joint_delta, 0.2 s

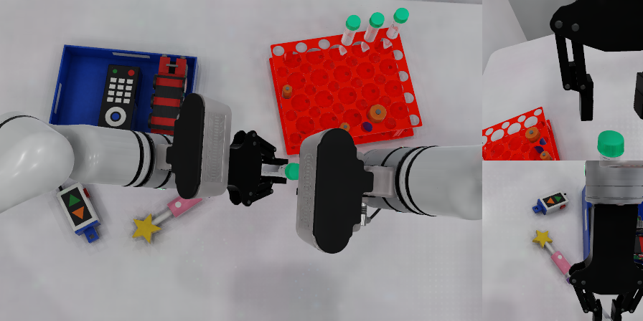R joints 130 65 -46 109 67 16 -141, 348 -48 243, 27 37 -89, 96 -8 26, 36. L joints -47 -86 -52 -79 -103 48 -108, 368 -15 182, 11 -74 -67, -97 8 -25, 16. Camera 172 31 932, 27 0 -96, 0 -100 0

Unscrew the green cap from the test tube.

R496502505499504496496499 L502500500499499500500484
